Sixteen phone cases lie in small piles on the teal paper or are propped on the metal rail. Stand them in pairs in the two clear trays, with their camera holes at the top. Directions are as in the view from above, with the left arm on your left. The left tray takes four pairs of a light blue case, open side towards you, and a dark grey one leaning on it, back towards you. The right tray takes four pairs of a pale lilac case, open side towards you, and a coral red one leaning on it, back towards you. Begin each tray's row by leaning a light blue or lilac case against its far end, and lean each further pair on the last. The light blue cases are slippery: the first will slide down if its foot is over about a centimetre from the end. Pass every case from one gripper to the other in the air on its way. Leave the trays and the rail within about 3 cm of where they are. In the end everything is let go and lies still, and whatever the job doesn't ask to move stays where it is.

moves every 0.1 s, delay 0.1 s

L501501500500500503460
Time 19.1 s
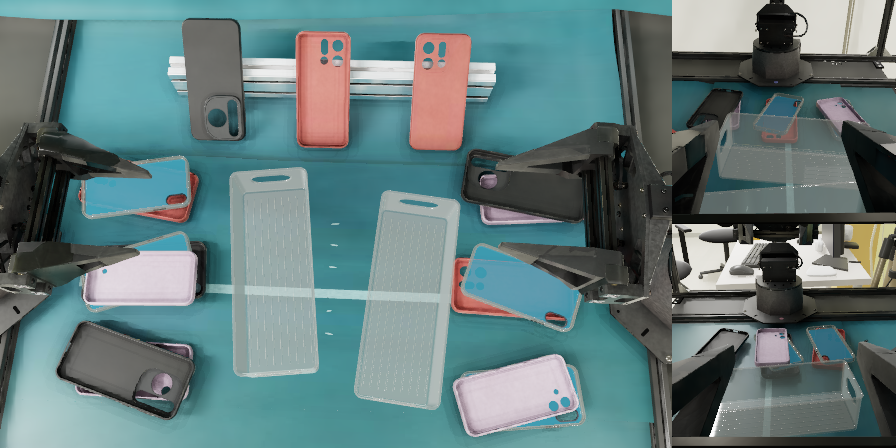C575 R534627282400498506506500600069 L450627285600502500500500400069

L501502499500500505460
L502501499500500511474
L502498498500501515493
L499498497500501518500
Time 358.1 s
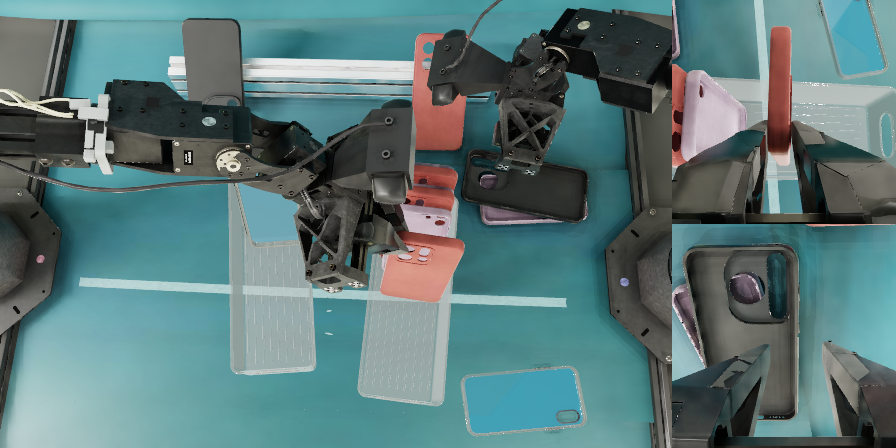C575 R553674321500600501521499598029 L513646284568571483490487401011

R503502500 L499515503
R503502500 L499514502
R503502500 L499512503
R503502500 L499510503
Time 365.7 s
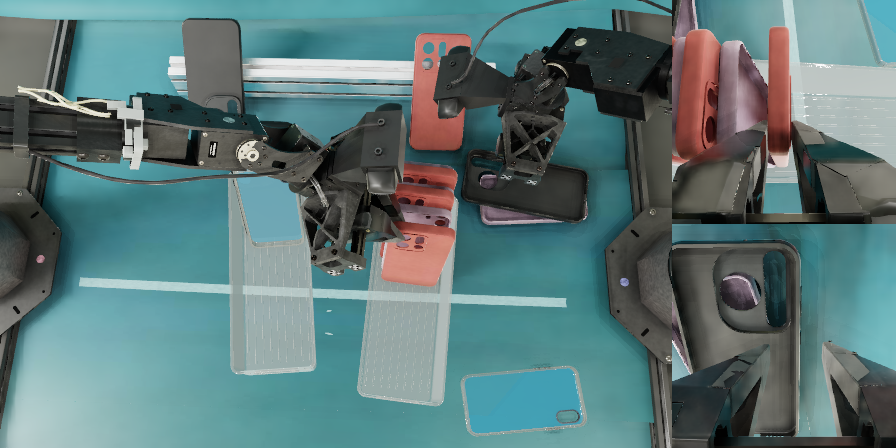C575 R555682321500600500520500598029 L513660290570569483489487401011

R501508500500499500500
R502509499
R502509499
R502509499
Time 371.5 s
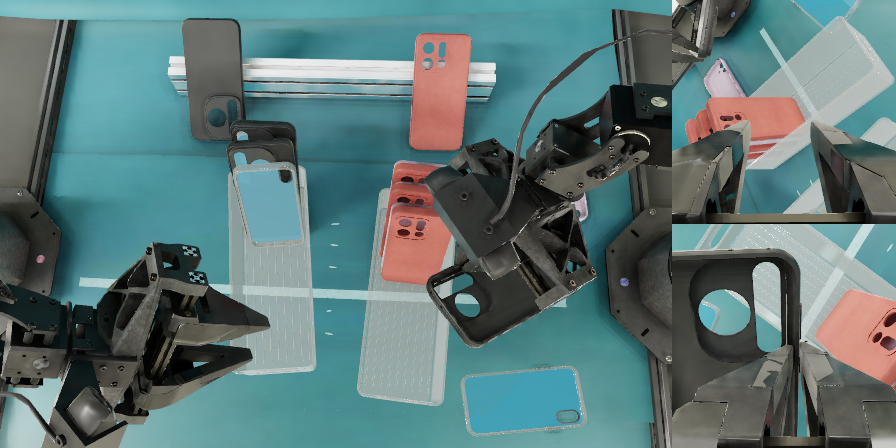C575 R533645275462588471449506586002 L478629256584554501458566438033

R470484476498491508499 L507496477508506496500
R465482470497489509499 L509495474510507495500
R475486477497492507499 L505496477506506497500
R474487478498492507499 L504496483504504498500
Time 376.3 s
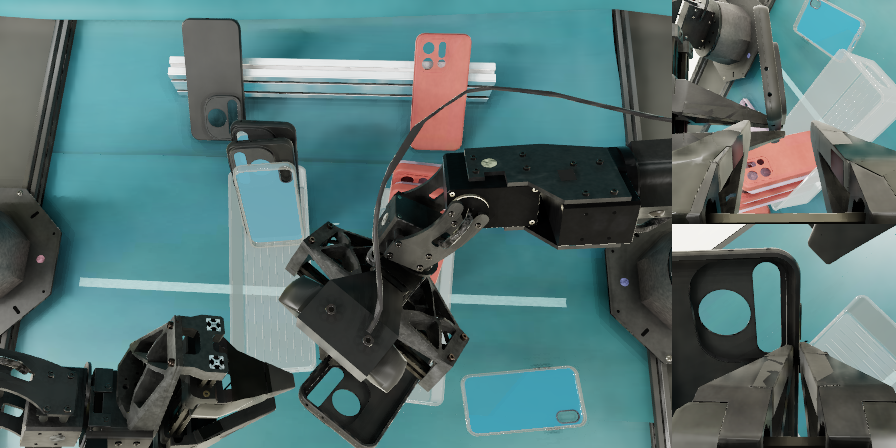C575 R502639254456576452424497565002 L483629246587549499456578455033

R499492496 L513505504
R499492496 L511504503
R499492496 L510503501
R498492496 L509502501
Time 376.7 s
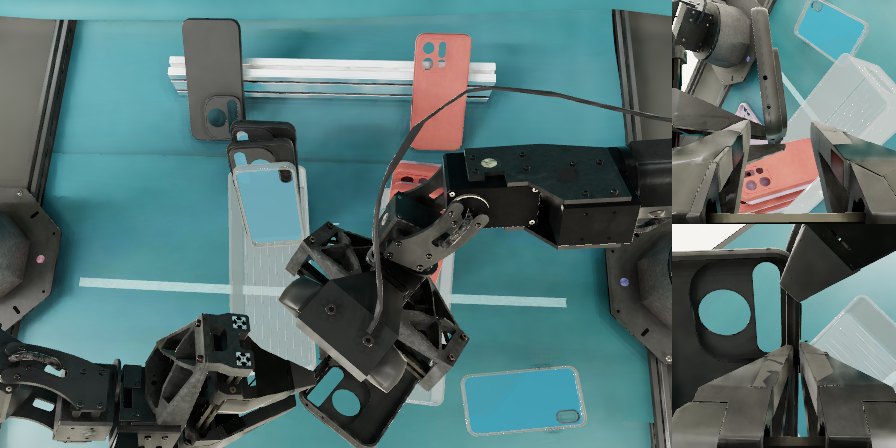C575 R502639254456576452424497565002 L487632247587549499456578455033

R499493496 L508502501
R499491496 L508502501
R499491496 L508503502
R499492496 L506500501
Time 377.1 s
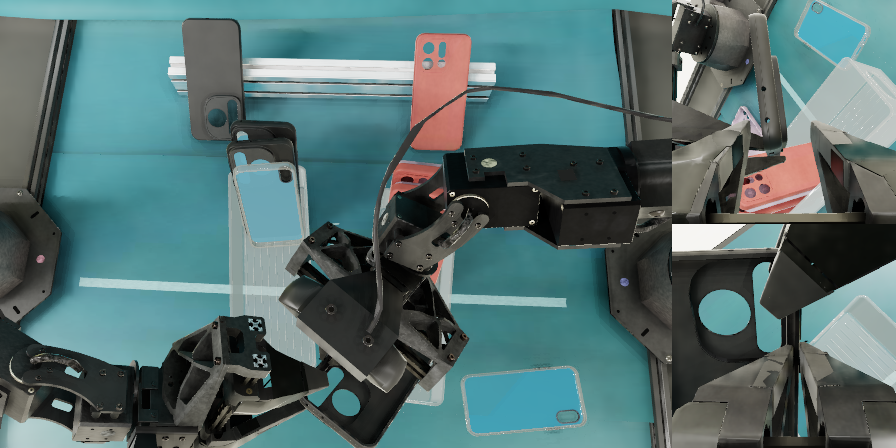C575 R502639254456576452424497565002 L490634247587549499456578455033

R499493496 L503499502
R499492496 L502498502
R499492496 L502497502499500499467
R499492495 L501498501499500499467
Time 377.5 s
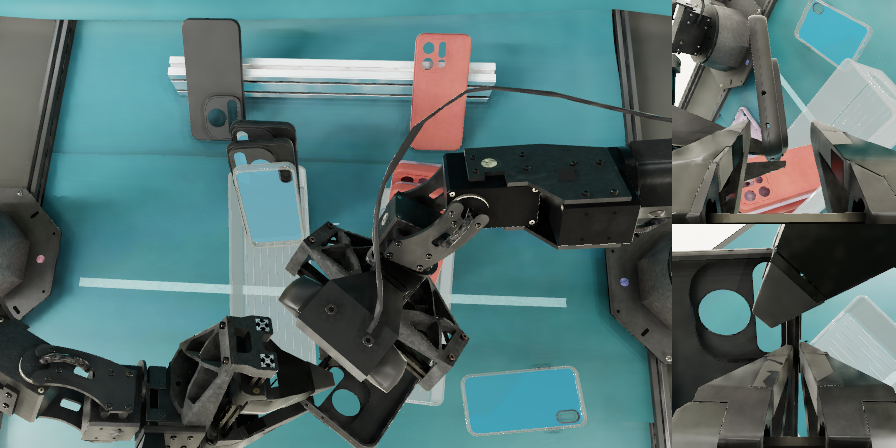C575 R502639254456576452424497565002 L491634247587548499456578455026

R499493495 L501499501500500499481
R499492496 L500499501500500500490
R499492496 L500500501500500500490
R499491496 L500499501500500500490
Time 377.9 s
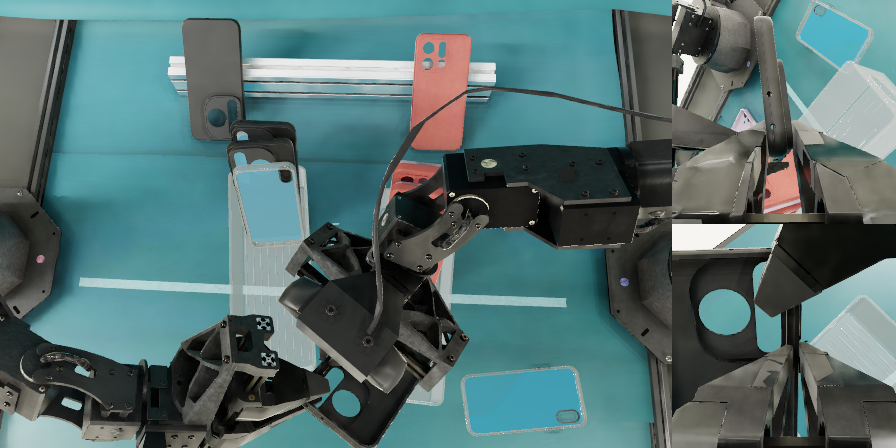C575 R502639254456576452424497564002 L491634247588548499457578454010

R499492496
R499492496
R499492496
R499491496
R498491497
R498491497
R499492496
R499492497
R499492496
R499492497
R499492497
R498492497
R499492497
R499492496
R499492497
R499492497
R499492497
R499492497
R498493497
R499492497
R498493497
R498493497
R498493497
R498493497
R499492497
R499494497
R498493497
R498493497499499502528
R499493497499500502528
R499496498500500501519
R502499498 L499501498
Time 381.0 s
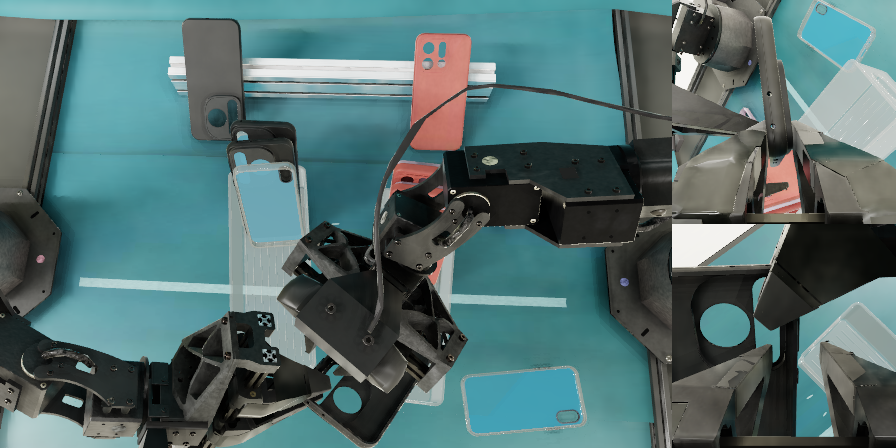C575 R501637254455574451424496564027 L492634247588548499457578454010

R502500497 L499501499
R503500497 L499501498
R502500498 L499500497
R502499498 L499501497
R502499498
R505496500 L499500498
R507492503 L499501498
R512484509 L499501497
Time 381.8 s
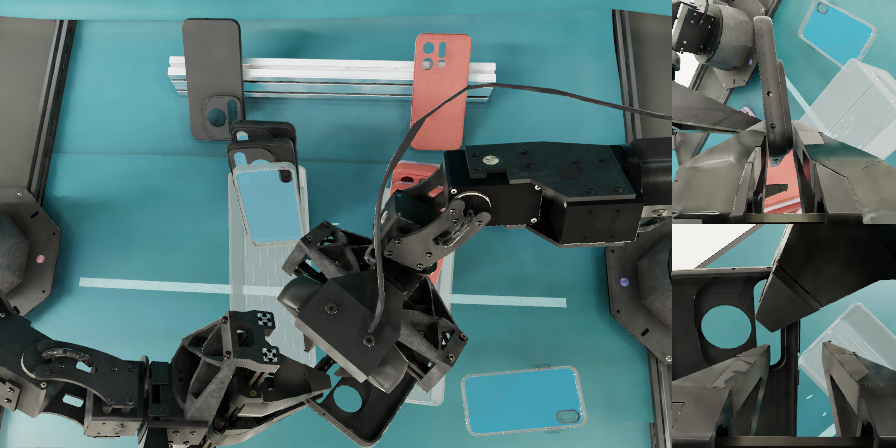C575 R501637254455575451423496564028 L492634248588548499457578454010

R515478515500501500500 L498501496
R520480519500507500500 L496501498497500501490
R524486519500512499500 L494502502495498501490
R529498515500516498500 L490502510489495502490
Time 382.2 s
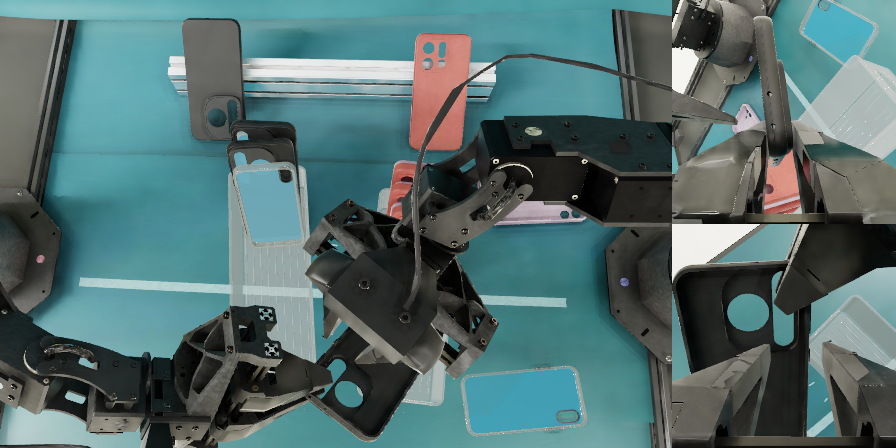C575 R506630257453574452425495566028 L492634249588548500457577453010

R531507514499519497500 L485503516485493504490
R532511512500521498500 L483504521482491505490
R534513510500520498500 L482506523480489506490
R533514509500520498506 L481505522479489506490
